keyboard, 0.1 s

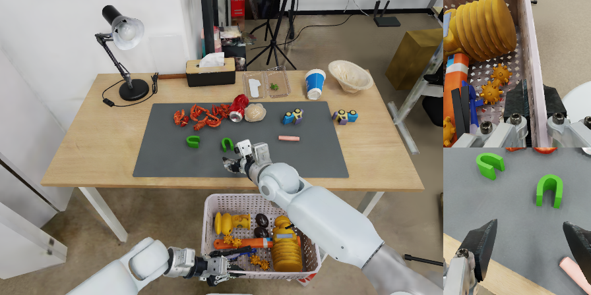R -3 762 567, -39 58 72, 90 8 42, 61. L 19 881 217, 82 57 2, -4 10 -99, 4. Camera 863, -4 78 62, 100 5 0

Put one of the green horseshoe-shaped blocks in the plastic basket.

R> f1 w10 e1 l1 z5 L> x4
